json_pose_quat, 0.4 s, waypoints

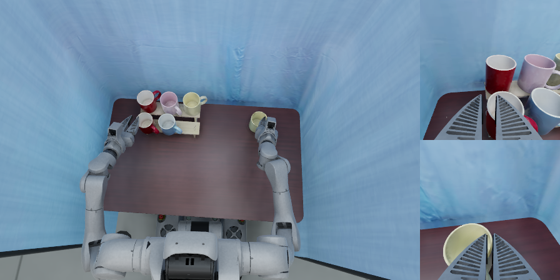R 607 -321 91, 76 -14 -64, -18 -98 1, 9. L 558 316 179, 84 -18 -51, -18 -98 5, 24. Camera 67 -41 1412, 31 0 -95, 2 -100 1
{"right": {"position": [0.607, -0.321, 0.091], "rotation": [0.042, 0.902, -0.080, 0.423], "gripper": 0.009}, "left": {"position": [0.558, 0.316, 0.179], "rotation": [0.065, 0.867, -0.069, 0.489], "gripper": 0.024}}

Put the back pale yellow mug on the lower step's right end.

{"right": {"position": [0.609, -0.319, 0.100], "rotation": [0.040, 0.901, -0.080, 0.425], "gripper": 0.000}, "left": {"position": [0.511, 0.307, 0.188], "rotation": [0.042, 0.848, -0.040, 0.527], "gripper": 0.026}}
